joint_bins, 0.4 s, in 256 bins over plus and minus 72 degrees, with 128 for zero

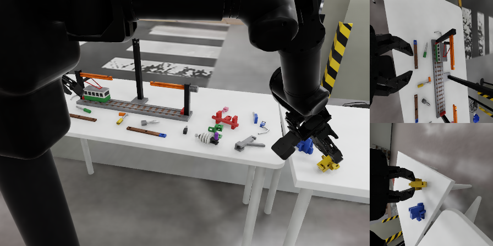R joints 89 -98 -31 -69 37 5 22, 333 -800 50, 31 -54 -78, 86 51 -1, 22. L joints -5 16 -7 -119 105 84 88, 413 145 134, 52 -10 -85, -20 -98 0, 51. Camera -420 -484 559, 84 19 -50, 22 -98 1

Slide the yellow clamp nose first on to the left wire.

111 143 121 121 147 114 140 0 128 128 128 128 128 128 128 151
